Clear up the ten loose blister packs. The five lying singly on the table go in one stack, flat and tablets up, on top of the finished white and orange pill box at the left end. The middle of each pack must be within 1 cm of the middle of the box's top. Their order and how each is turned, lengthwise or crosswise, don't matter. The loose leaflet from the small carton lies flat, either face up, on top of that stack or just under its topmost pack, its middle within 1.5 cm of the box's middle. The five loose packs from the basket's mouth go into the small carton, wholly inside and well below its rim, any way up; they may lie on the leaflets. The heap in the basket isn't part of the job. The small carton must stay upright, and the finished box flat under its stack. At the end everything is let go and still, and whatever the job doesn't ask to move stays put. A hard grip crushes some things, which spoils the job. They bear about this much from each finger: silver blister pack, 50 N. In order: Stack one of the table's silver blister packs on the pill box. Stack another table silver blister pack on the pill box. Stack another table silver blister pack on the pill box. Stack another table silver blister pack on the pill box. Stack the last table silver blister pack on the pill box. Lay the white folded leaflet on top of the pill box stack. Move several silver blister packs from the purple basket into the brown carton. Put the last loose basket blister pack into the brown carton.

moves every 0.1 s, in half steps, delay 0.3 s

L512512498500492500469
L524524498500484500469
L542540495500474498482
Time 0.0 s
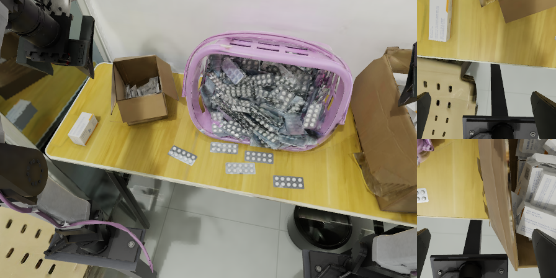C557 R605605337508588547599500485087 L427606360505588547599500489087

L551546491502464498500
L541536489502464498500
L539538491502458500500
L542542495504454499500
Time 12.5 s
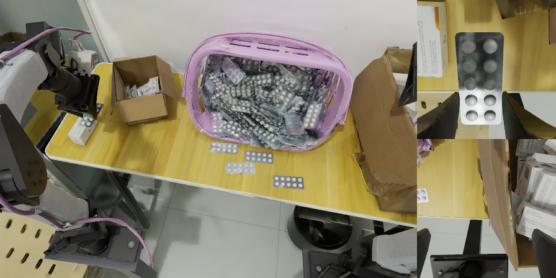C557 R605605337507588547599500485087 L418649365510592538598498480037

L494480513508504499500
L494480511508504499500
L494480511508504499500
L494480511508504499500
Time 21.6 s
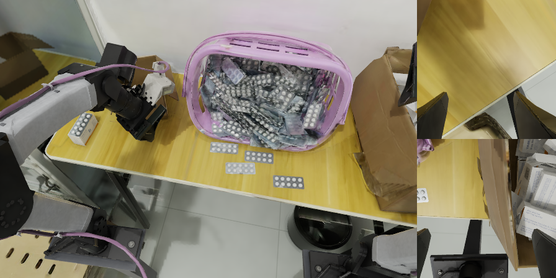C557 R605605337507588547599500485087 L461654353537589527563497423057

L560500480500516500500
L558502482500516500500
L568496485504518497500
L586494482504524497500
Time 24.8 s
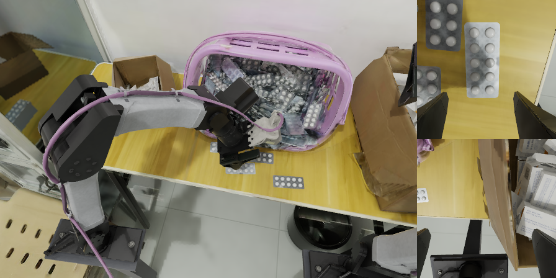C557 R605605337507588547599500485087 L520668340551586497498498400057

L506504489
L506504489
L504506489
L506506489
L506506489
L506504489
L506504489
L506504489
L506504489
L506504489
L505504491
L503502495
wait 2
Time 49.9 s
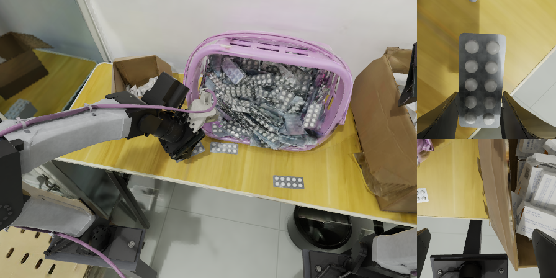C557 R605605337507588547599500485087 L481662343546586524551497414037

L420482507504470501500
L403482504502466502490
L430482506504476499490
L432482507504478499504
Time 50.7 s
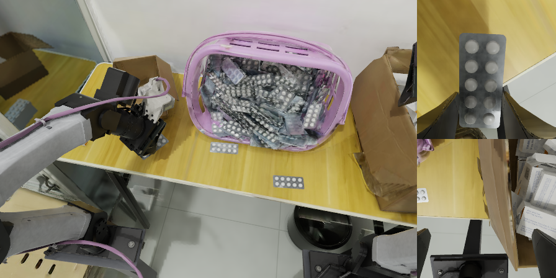C557 R605605337507588547599500485087 L457659345536586537574497433037

L429482514504480499500
L416478520504474499490
L440476516506484501490
L443470526508484501504
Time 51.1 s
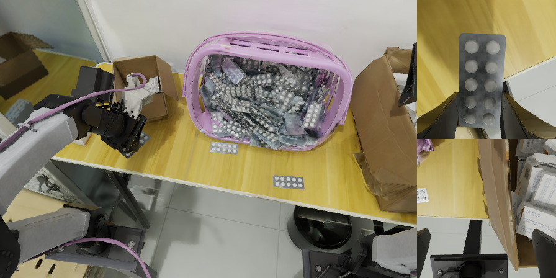C557 R605605337507588547599500485087 L446658347531586541583497444037

L435466537508482501500
L420464544508476501490
L441468534506484501490
L443468538508484501504
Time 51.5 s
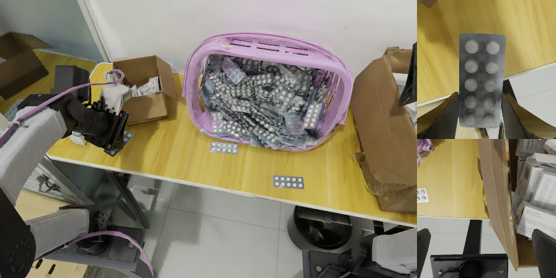C557 R605605337507588547599500485087 L435657349525586544589497455037

L439466547508482501500
L424466555509476503490
L442468544509482503490
L441468548509482503504
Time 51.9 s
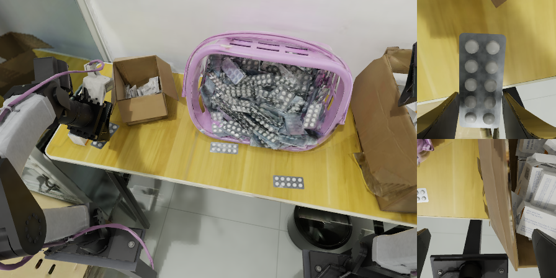C557 R605605337507588547599500485087 L425656354521587545593496465037

L436468557509480503500
L436470557509480505490
L439482549509482505490
L438494543509484505504
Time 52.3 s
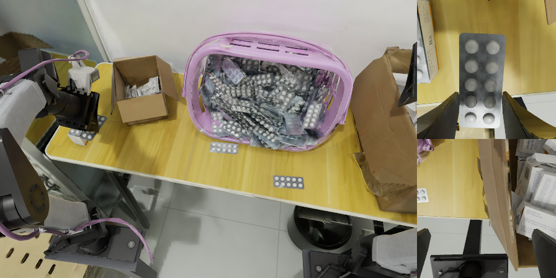C557 R605605337507588547599500485087 L418656360517587547596496472037

L439506534507488503500
L447510525505492503490
L457504521507496503490
L467498520509498505504
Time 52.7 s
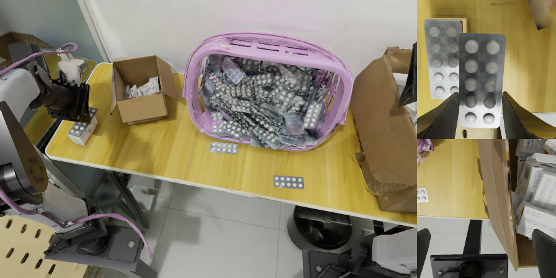C557 R605605337507588547599500485087 L409658367513586549598496480037

L472498517509498503500
L478498512507498503490
L483498507
L484502503502498502504
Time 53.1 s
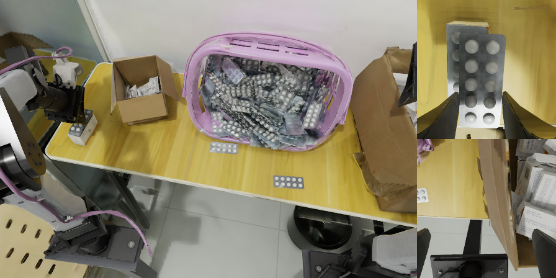C557 R605605337507588547599500485087 L405662369512586549598497481037

L486504502
L486510500502498502490
L488510498
L489506496502498500504
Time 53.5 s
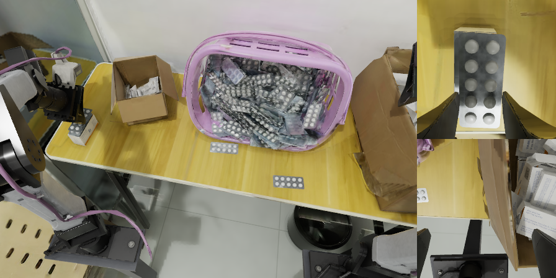C557 R605605337507588547599500485087 L404663371512586550598498481037

L489500496
L489496498502498500490
L489496498
L489496498502498502504
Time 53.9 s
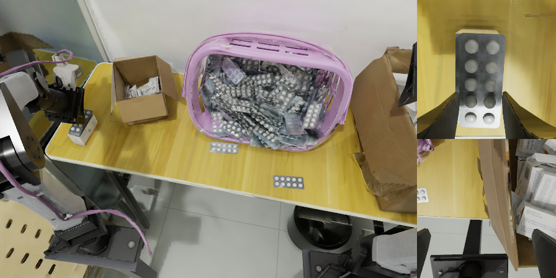C557 R605605337507588547599500485087 L403665371512586550598497481037

L489494498
L489494498502498502490
L489496498
L489494498502498502504
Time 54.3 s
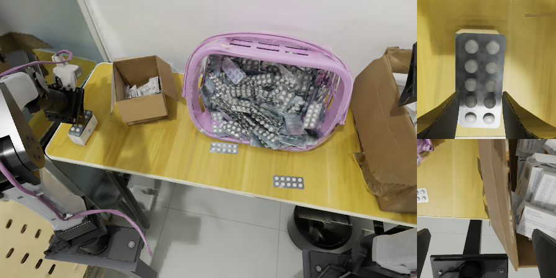C557 R605605337507588547599500485087 L403665371512586550598497481037

L491494497
L489496498
L489494498502496502490
L491494497
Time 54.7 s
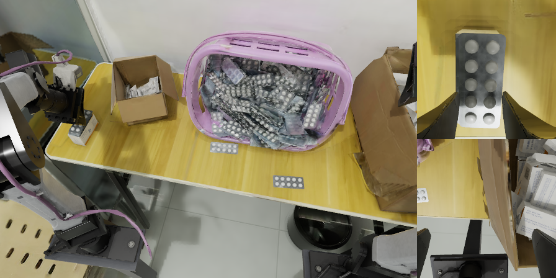C557 R605605337507588547599500485087 L403665371512585550598497480037

L491496495502496502504
L491494495
L491494497
L489492498502496502490
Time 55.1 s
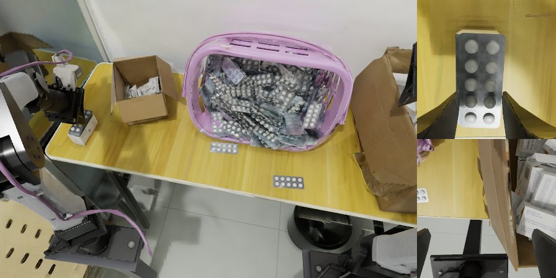C557 R605605337507588547599500485087 L403665371512585551598498480037

L489490498
L489492498502496502504
L489492498
L489490498
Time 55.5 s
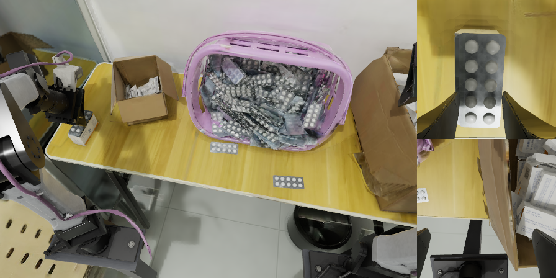C557 R605605337507588547599500485087 L403665371512585550598497480037

L489492498
L489492498502496502490
L489490498
L489492498502496502504
L489492498502496502521
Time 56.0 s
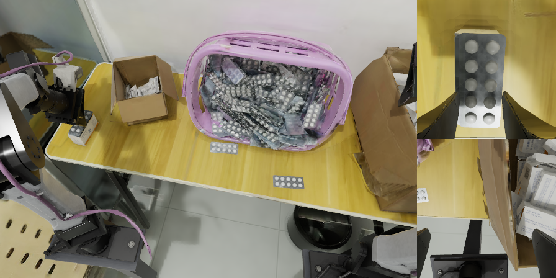C557 R605605337507588547599500485087 L403665371512585550598497480037

L489490498502496502521
L489492498502496502514
L489492498
L489492498
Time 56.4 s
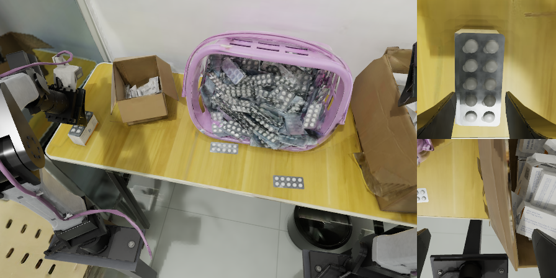C557 R605605337507588547599500485087 L403665371512585550598497480056

L489490498
L497454505507498503500
L504418512511498506500
L522394509513498506500
L532376507517498507500
L554408493511504506500
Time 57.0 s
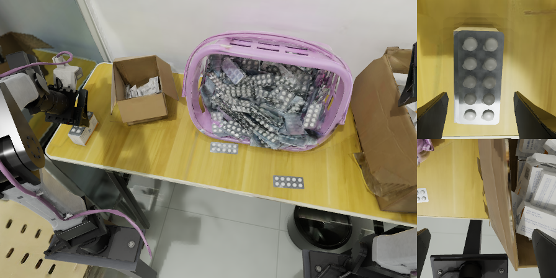C557 R605605337507588547599500485087 L404665370513586549598496481057

L564446481505508505500
L571472474500510502500
L554486471498506502500
L558494468498508502500
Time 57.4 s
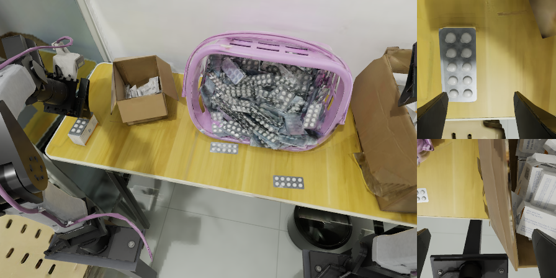C557 R605605337507588547599500485087 L412652369514584552597499475057

L564496469498512502500
L578496467500516502500
L559494474500512502500
L559494474500512502500
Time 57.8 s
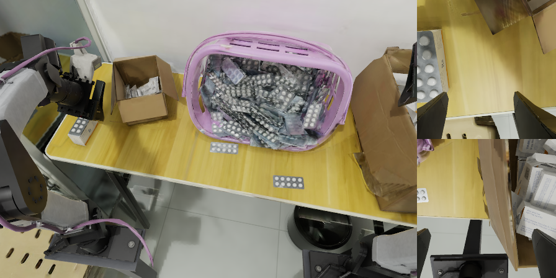C557 R605605337507588547599500485087 L424651365519585550594499466057

L564496473500514502500
L576498467500518502500
L557496474502512502500
L555494477502510502500
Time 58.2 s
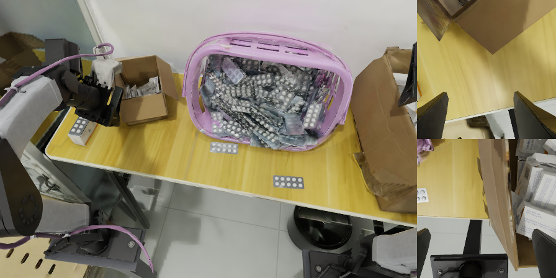C557 R605605337507588547599500485087 L436652361525585546589498455057

L561496478503512504500
L575496475502516502500
L554494483504510501500
L552494483504510501500
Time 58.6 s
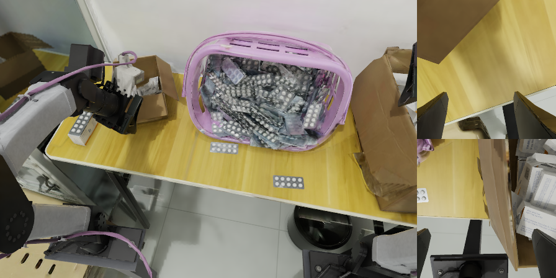C557 R605605337507588547599500485087 L446653358530585543584498445057

L560494482504512501500
L573494478504516501500
L554496485504510501500
L554498485502508502500
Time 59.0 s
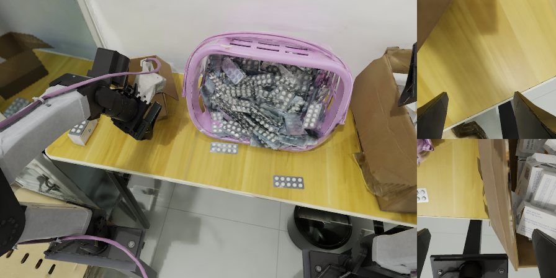C557 R605605337507588547599500485087 L460654354536585538575498434057

L560502484502510502500
L574500482502516502500
L555496489502510502500
L558492492504510501500
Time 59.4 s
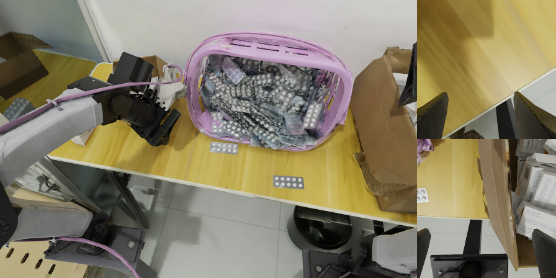C557 R605605337507588547599500485087 L471654350540585534567498425057

L570482496508512499500
L586478496508516497500
L567478501508510497500
L567480499508510497500
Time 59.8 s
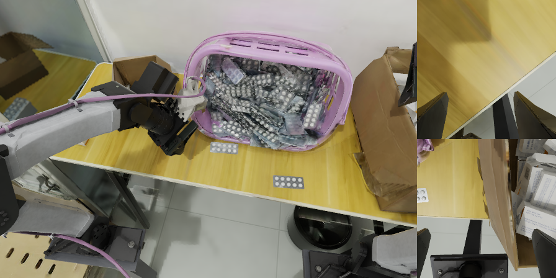C557 R605605337507588547599500485087 L482657345542587527557498418057

L573480498508514497500
L588478494508518497500
L571478498508512497500
L573478498508512497500
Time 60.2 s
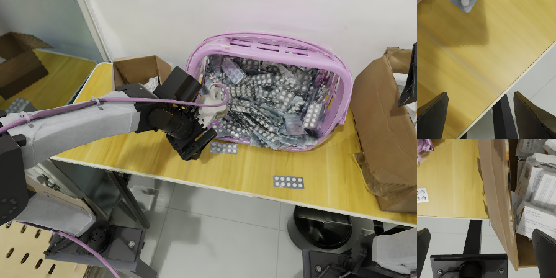C557 R605605337507588547599500485087 L493658342545587522548498412057

L577478497507514495500
L590480491507518495500
L572480494505514495500
L574480494505516495500
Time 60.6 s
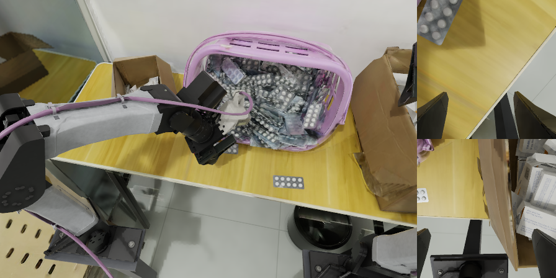C557 R605605337507588547599500485087 L504658339547587517537498407057

L582478493505518495500
L595480484505524495500
L575482486503520495500
L570486484504520497500
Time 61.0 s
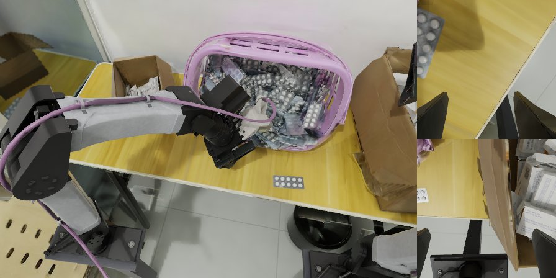C557 R605605337507588547599500485087 L516659337548587513529498404057

L577486485504522497500
L590488481504526497500
L570488484502522498500
L570488484502522498500
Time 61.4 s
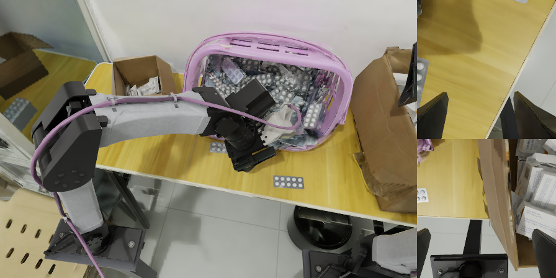C557 R605605337507588547599500485087 L528659334550586508518499402057

L578488483501524496500
L592490479503528495500
L570492480502522498500
L556502485502520498500
